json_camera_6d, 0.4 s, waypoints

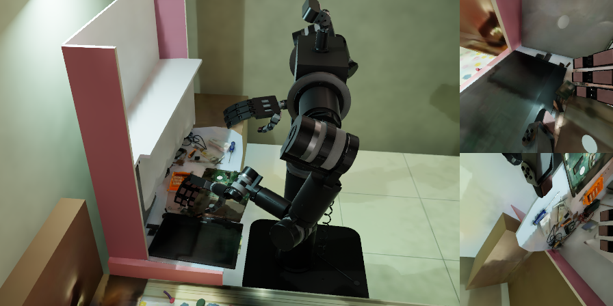R 121 -139 2299, -40 91 -13, -88 -34 33, 117, tips -36 85 166, 68 209 226, 63 236 201, 63 256 169. L -131 250 1930, 21 56 80, 96 2 -26, 88, tips -28 -96 158, 8 -186 191, -3 -212 168, -4 -230 138. Camera 1361, 0 -83 -56
{"right": {"position": [0.121, -0.139, 2.299], "rotation": [-0.253, -0.251, -0.934, -0.881, -0.340, 0.330], "gripper": 0.117, "thumb": [-0.036, 0.085, 0.166], "index": [0.068, 0.209, 0.226], "middle": [0.063, 0.236, 0.201], "ring": [0.063, 0.256, 0.169]}, "left": {"position": [-0.131, 0.250, 1.930], "rotation": [0.159, -0.829, 0.536, 0.965, 0.016, -0.263], "gripper": 0.088, "thumb": [-0.028, -0.096, 0.158], "index": [0.008, -0.186, 0.191], "middle": [-0.003, -0.212, 0.168], "ring": [-0.004, -0.230, 0.138]}}

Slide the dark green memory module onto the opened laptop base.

{"right": {"position": [0.121, -0.139, 2.299], "rotation": [-0.252, -0.250, -0.935, -0.881, -0.341, 0.329], "gripper": 0.117, "thumb": [-0.036, 0.085, 0.166], "index": [0.067, 0.209, 0.226], "middle": [0.063, 0.236, 0.201], "ring": [0.063, 0.256, 0.169]}, "left": {"position": [-0.146, 0.254, 1.924], "rotation": [0.181, -0.822, 0.539, 0.959, 0.026, -0.283], "gripper": 0.088, "thumb": [-0.028, -0.096, 0.158], "index": [0.008, -0.186, 0.191], "middle": [-0.003, -0.212, 0.168], "ring": [-0.004, -0.230, 0.138]}}
